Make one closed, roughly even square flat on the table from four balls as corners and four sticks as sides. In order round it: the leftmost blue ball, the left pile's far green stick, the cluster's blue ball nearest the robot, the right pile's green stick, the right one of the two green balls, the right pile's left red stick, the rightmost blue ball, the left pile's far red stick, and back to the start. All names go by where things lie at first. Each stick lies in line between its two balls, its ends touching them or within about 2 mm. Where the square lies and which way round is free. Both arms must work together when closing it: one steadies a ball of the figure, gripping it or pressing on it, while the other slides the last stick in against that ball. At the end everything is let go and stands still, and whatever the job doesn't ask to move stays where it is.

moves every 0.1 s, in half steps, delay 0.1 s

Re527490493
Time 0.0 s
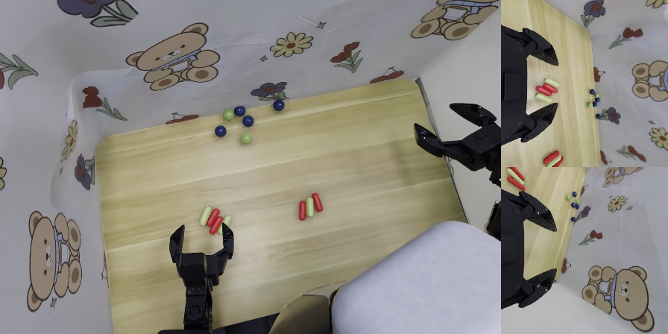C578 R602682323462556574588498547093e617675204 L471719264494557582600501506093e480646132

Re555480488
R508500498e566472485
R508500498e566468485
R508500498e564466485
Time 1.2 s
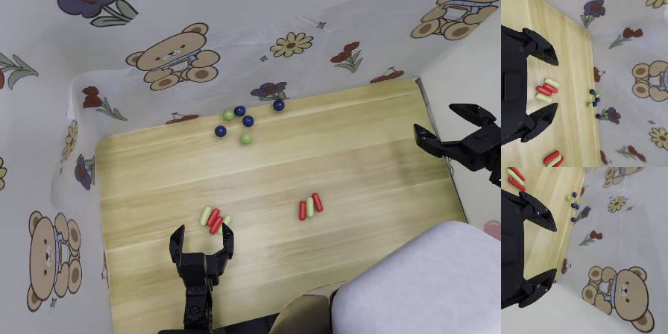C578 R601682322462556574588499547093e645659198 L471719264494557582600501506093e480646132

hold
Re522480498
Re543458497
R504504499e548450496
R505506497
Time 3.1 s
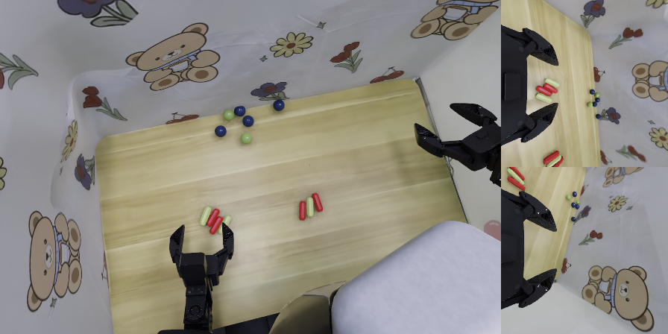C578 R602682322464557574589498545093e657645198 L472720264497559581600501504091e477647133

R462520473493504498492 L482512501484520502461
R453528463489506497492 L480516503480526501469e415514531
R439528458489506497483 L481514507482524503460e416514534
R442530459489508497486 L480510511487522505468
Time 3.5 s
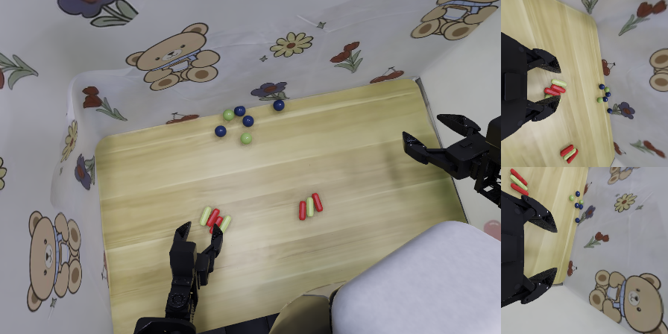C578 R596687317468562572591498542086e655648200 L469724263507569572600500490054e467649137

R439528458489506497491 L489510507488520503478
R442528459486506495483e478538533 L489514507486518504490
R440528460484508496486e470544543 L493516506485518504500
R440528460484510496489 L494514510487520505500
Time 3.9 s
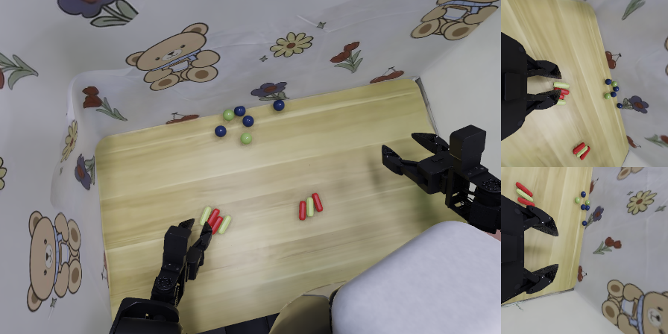C578 R585695307478571567594498534066e649657205 L467727263516577562597500475027e454652145

R440532460482512496480 L499514511489516505500
R438532460481510499483 L500514508490512503500
R438532460481510499488 L504512507492512502500
R440532460481510497480 L501506504496506501500
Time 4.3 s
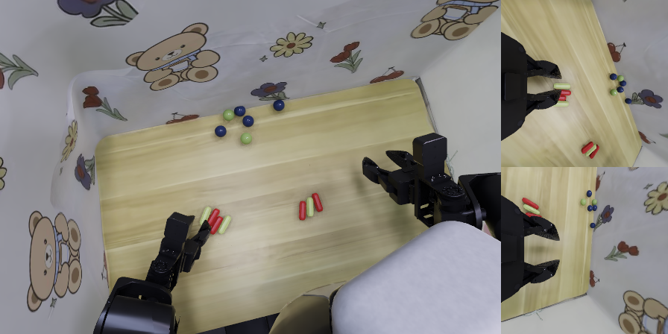C578 R575701299487580559597498525047e641666214 L467730265520581555594501465027e447653152

R437534459479510499484e461528533
R439534458479512499488e541476584
R443536455481510497490
R449542447480508493493
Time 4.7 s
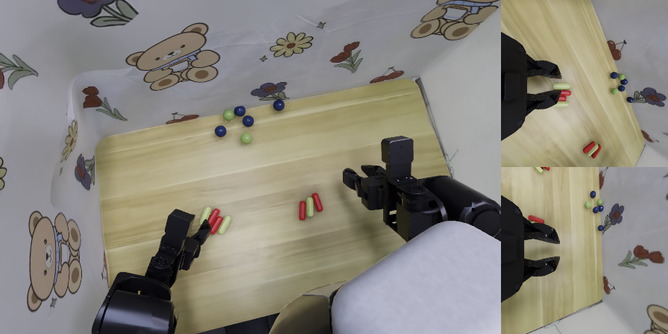C578 R563707293491587549599502515031e640665229 L467730265520582554594500465027e446653153

R454546444477510492495e526364741
R461552444474514488500e458350765
R473560445473520484500e414362746
R489572449474524480500e392382710
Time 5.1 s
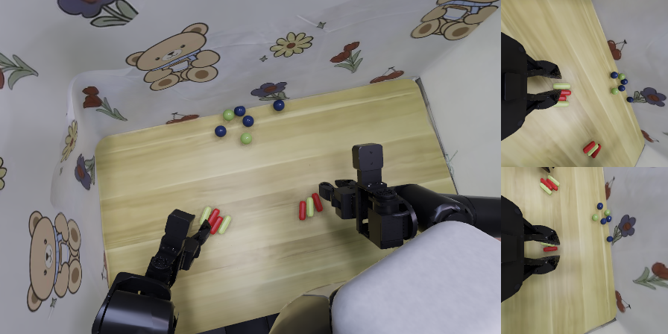C578 R549709284487591539599508514027e643653256 L467730265520582554594500465027e446653153

R499578457477524477500e382412665
R499576465481520476500e386444617
R490558476489512482500e406478566
R481528484497502495500
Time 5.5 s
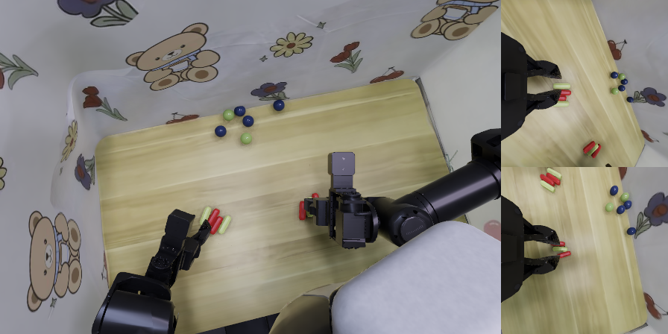C578 R544721275499597525600501500027e626643279 L467730265520582554594500465027e446653153

R479520483496502501500
R479524483494504500500e466500513
R479522483494502500500e461494516
R483514492
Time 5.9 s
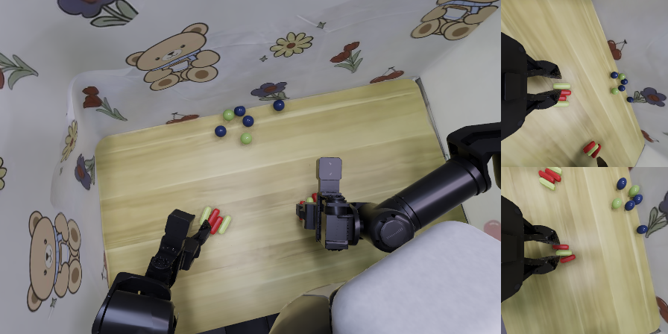C578 R540726272501598521600500497027e618644282 L467730265520582554594500465027e446653153

R490514492498500501500
R490512492
R492510494498502501500e474480519
R493510496e471474522
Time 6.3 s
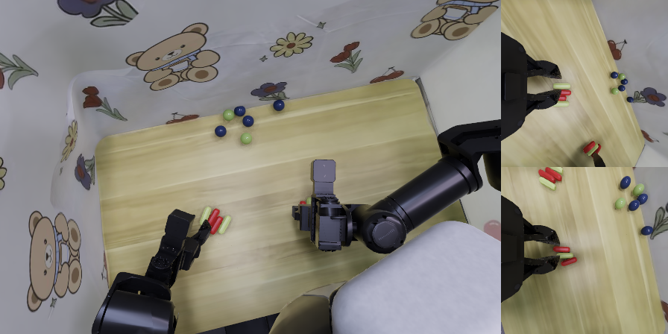C578 R538728270501598520600500496027e614644284 L467730265520582554594500465027e446653153

R496508501500498500500
R497510497
R496510499e482484511
R497506497e483484513
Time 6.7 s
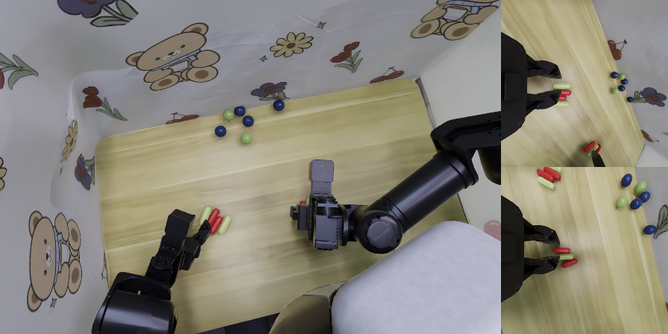C578 R537730270501598519600500495027e611641286 L467730265520582554594500465027e446653153

hold
hold
R497500497
R497500497
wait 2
R496512501498506501500 L505514511
R495522505498512501500 L509526520
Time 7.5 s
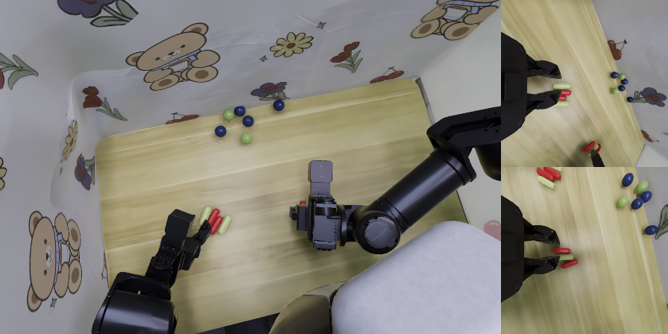C578 R537732270501598519600500495027e608640287 L468731266521582554594500465027e446654154

R498518507500508500500 L507520517
R497518503e479492508 L503516512
R497522503e478488510 L501518510
R502514508 L502514508
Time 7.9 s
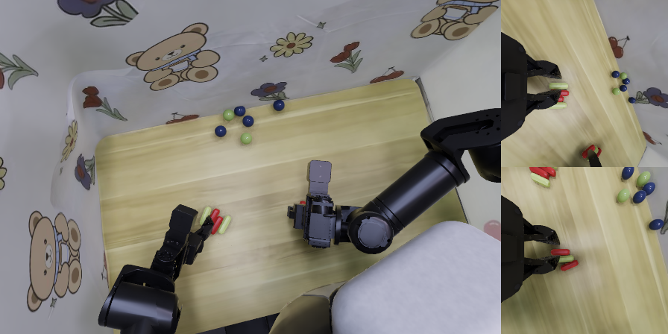C578 R536736271501598518600500491027e606640287 L469736268521582554594500465027e446657157

R498510507 L496510507
R491510504 L490510509
R490510503e479494506 L489510507
R492510500e479492506 L490510503
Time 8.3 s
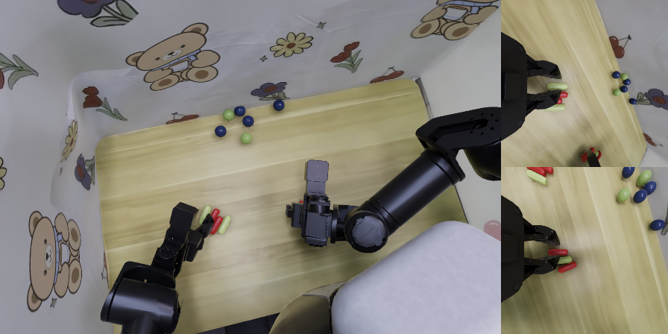C578 R535737272502598518600500490027e604640288 L468738269521582554594500465027e446657158

R494512502 L491506506
R500500500 L500500500
R500500500 L500500500
R498506499
